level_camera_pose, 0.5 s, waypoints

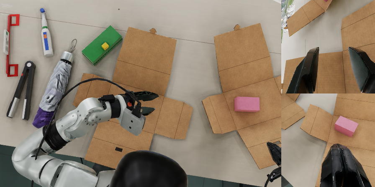R 315 793 44, -37 57 73, 89 -1 46, 0. L 32 838 161, 88 43 20, -21 73 -65, 41. Camera 922, 0 98 22, 100 0 0
R579698261463557573589499546000 L508709290588543520479573435041

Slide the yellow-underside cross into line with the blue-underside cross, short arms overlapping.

R580699260464559573590500544000 L529714286589546507459584465031
